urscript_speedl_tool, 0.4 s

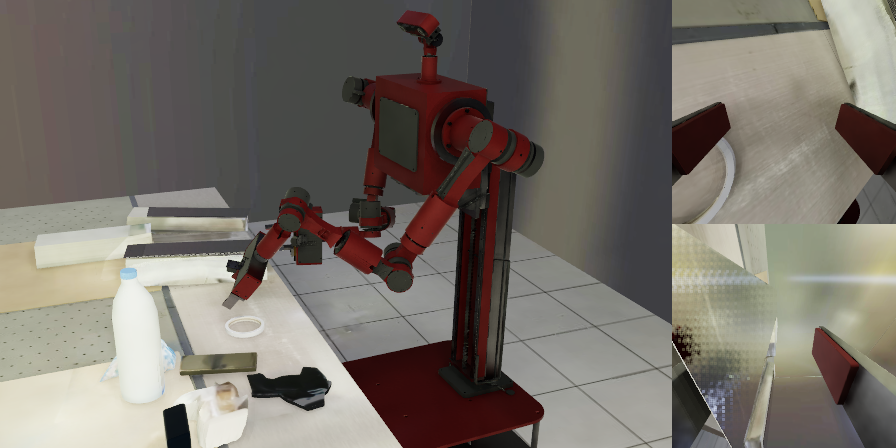R -185 768 1997, -99 -1 -12, 1 -100 1, 52. L -258 811 1742, -53 77 35, 13 -33 93, 92. Base. Head 0 45. Camera 875, 0 34 94, 100 0 0

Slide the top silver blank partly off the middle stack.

speedl(in_tool([0.000, 0.000, 0.000, 0.00, 0.00, 0.00]), a=5) # right
rq_move(114) # right
speedl(in_tool([-0.036, -0.208, -0.064, 0.35, 0.15, 0.45]), a=5) # left
rq_move(1) # left
set_base([0.000, 0.000, 0.000])
set_head([0.00, 0.00])
